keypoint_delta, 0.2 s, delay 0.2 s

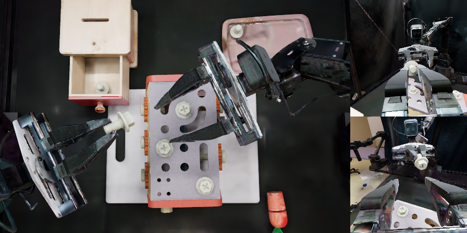R -12 413 42, -91 2 -42, -42 1 91, 47. L -99 396 29, 85 -26 46, 47 -2 -88, 10. Camera 698, -1 99 12, 100 1 0

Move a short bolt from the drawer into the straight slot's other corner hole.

R493497497503495496498494503 L509503489497493497508492481
